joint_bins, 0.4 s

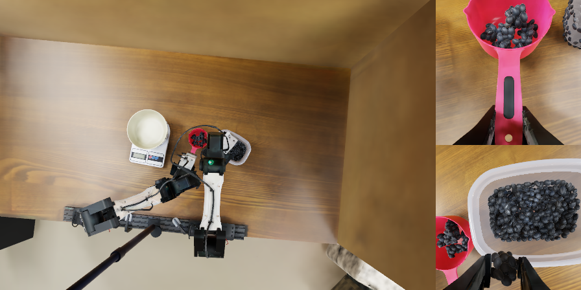R joints 3 91 67 -50 6 34, 340 -249 118, 28 -9 -96, -50 -86 -7, 21. L joints -62 117 69 -12 -29 -38, 286 -124 39, 64 -17 -75, -28 -96 -2, 20. Camera 271 -250 1342, 7 1 -100, 10 -99 0

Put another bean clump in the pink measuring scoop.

151 147 146 128 129 130 56 128 128 128 128 128 128 0
